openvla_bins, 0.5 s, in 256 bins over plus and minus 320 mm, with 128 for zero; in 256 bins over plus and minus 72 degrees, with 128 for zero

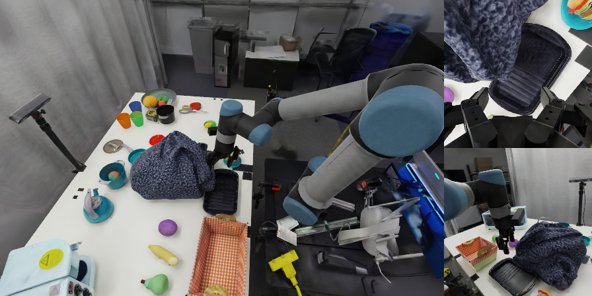R -7 78 919, -14 75 64, 92 -15 37, 70. Camera 910, 0 -69 -73

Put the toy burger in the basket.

150 99 161 131 147 150 246
